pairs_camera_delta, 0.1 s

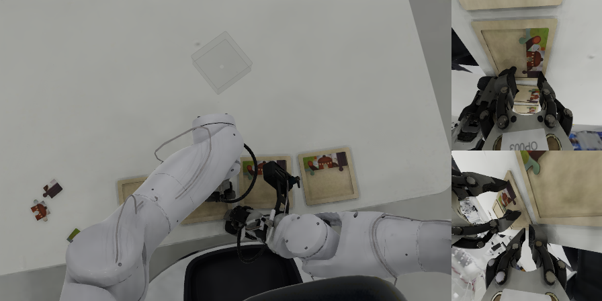R 6 133 1386, -63 -14 76, 63 48 61, 6. L -15 67 1399, 0 30 95, -13 -95 30, 40. Camera 1392, 0 -24 -97

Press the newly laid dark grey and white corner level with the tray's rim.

R: position x=+0 y=+0 z=+0 grip=+1 | L: position x=+0 y=-8 z=-6 rotation rx=+0.0 ry=+0.1 rz=+0.0 grip=+1
